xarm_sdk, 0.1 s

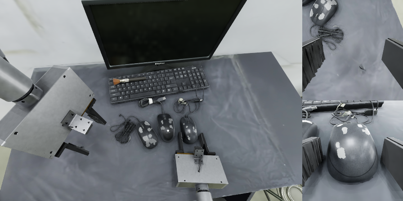R 698 -71 21, 57 72 -39, 79 -62 0, 72. L 435 86 194, 12 -28 -95, -83 -55 6, 71. Camera 503 -50 555, 28 32 -91, 81 -59 4
right.set_servo_cartesian([698.0, -71.0, 21.3, -179.9, -66.9, 51.8])
right.set_gripper_position(849)
left.set_servo_cartesian([435.3, 86.2, 194.3, 176.5, -17.4, -55.7])
left.set_gripper_position(840)

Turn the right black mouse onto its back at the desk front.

right.set_gripper_position(793)
left.set_servo_cartesian([437.2, 88.3, 193.9, 176.9, -17.5, -55.4])
left.set_gripper_position(850)
